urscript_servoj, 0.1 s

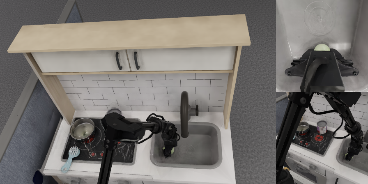R joints -28 37 17 3 37 62, 298 -154 -45, -1 1 -100, -100 -1 1, 33. Camera -194 -255 886, 62 21 -76, 15 -98 -15
servoj([-0.4904, 0.6383, 0.2881, 0.0525, 0.6458, 1.0857])
rq_move(95)

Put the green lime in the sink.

servoj([-0.4909, 0.6408, 0.2901, 0.0515, 0.6394, 1.0841])
rq_move(39)
